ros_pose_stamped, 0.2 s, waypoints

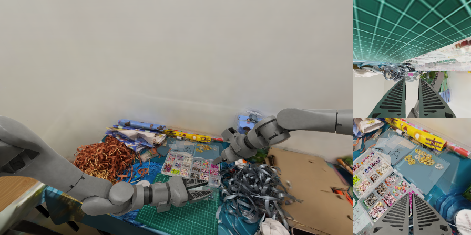R 523 -177 41, 33 33 -88, 46 -87 -15, 6. L 381 -105 59, 28 -91 -29, 96 30 0, 33. Base. Camera 44 24 622, 84 -1 -54, -1 -100 0
right_pose: {position: {x: 0.5233, y: -0.1770, z: 0.0407}, orientation: {x: -0.946, y: -0.217, z: -0.206, w: 0.126}}
right_gripper: {position: 0.0061}
left_pose: {position: {x: 0.3810, y: -0.1047, z: 0.0590}, orientation: {x: 0.477, y: 0.647, z: -0.352, w: 0.479}}
left_gripper: {position: 0.0332}
base: {forward: 0.0000, left: 0.0000, turn_left: 0.000}

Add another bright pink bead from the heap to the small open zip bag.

right_pose: {position: {x: 0.5236, y: -0.1767, z: 0.0391}, orientation: {x: -0.946, y: -0.217, z: -0.206, w: 0.126}}
right_gripper: {position: 0.0060}
left_pose: {position: {x: 0.3810, y: -0.1047, z: 0.0590}, orientation: {x: 0.477, y: 0.648, z: -0.352, w: 0.479}}
left_gripper: {position: 0.0297}
